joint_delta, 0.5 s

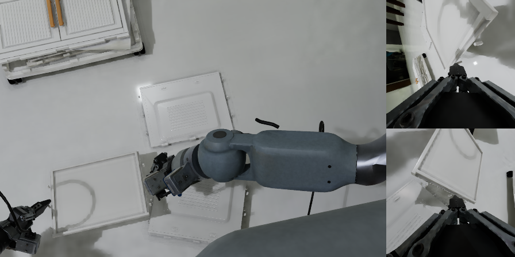R joints -32 65 -53 90 -14 -23 -31, 292 140 102, 9 58 -81, 88 33 34, 0. L joints 37 -13 67 -77 39 -17 -32, 285 386 98, 47 -55 -69, -55 43 -72, 0. Camera 107 59 1182, 26 -5 -96, -20 -98 0

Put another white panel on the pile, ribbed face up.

R348349651610696533521500 L418514476407343313776500
